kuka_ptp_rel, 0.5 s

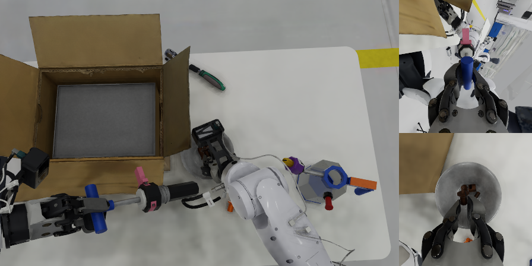R joints -51 -87 60 -84 -71 8 59, 468 -19 57, 47 34 -81, 37 -91 -17, 12. L joints -13 -2 -2 -118 -72 19 -48, 340 175 361, 16 -88 -45, 34 -38 86, 19. Camera 302 16 970, 24 -2 -97, -6 -100 0

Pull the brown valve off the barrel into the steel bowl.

R: PTP_REL {A1 1.33, A2 -1.02, A3 0.03, A4 4.23, A5 -0.03, A6 -0.48, A7 -2.20}
R: GRIP(26.4)
L: GRIP(0.0)
